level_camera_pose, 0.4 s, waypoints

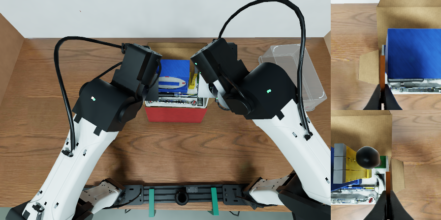R 126 469 278, 4 78 63, 100 0 -5, 4. L -73 472 278, 2 75 66, 100 1 -4, 4. Camera 820, -2 93 37, 100 2 0
R532617320504578563600500495004 L482618319502575566600501496004

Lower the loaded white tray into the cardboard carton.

R531614325502575566600502495000 L483617325502574567600499497000
